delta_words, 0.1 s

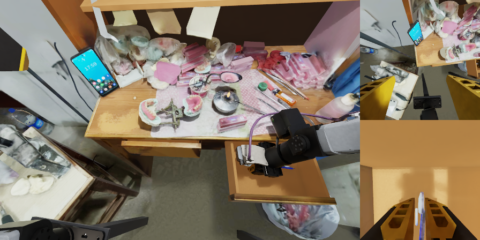R 204 550 127, -40 91 0, 4 2 100, 14. L -312 158 210, 7 89 45, 99 0 -16, 93. Camera 612, -5 87 49, 100 6 0

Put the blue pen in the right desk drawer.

R left 1 up 1 away 9 tipaway 1 cw 1 close 14 L right 0
